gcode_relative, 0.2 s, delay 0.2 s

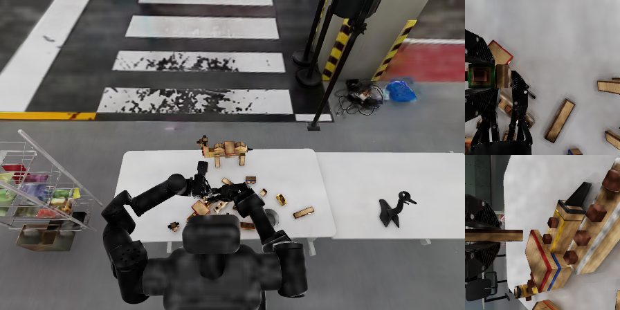R 454 58 130, 11 85 -51, -99 13 1, 15. L 430 68 209, 25 -4 -97, -14 -99 1, 31. Camera -94 -38 1429, 53 -4 -85, -4 -100 2

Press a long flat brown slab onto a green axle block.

T1 G91 G1 X5.3 Y-0.7 Z0.8 A0.0 B0.0 C0.0 S0.5
T2 G91 G1 X0.0 Y0.0 Z0.0 A0.0 B0.0 C0.0 S16.0
